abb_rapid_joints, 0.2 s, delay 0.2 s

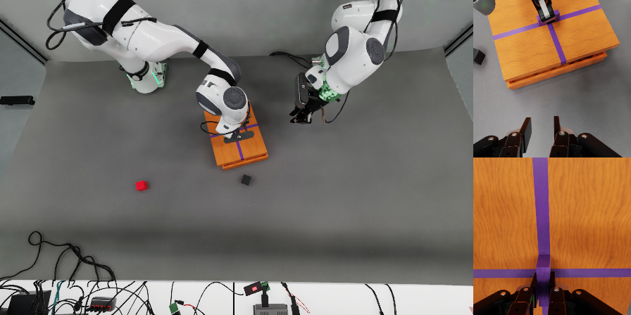R joints 29 36 26 -98 -8 119 44, 352 -14 101, -22 -6 -97, 25 -97 0, 15. L joints 2 -17 -33 -148 -44 137 93, 368 236 218, -1 -38 -93, -100 4 0, 31. Camera 800 30 941, -34 -4 -94, 0 100 -4
T_ROB_R: MoveAbsJ [29.1,36.4,26.3,-97.5,-8.2,119.2,44.0], vmax, fine, tool0;
T_ROB_R: g_MoveTo 15.2;
T_ROB_L: MoveAbsJ [1.8,-16.6,-32.7,-147.7,-43.7,136.8,92.7], vmax, fine, tool0;
T_ROB_L: g_MoveTo 30.8;

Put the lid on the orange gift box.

T_ROB_R: MoveAbsJ [26.7,34.7,27.5,-103.6,-7.9,127.9,42.7], vmax, fine, tool0;
T_ROB_R: g_MoveTo 0.3;
T_ROB_L: g_MoveTo 30.5;
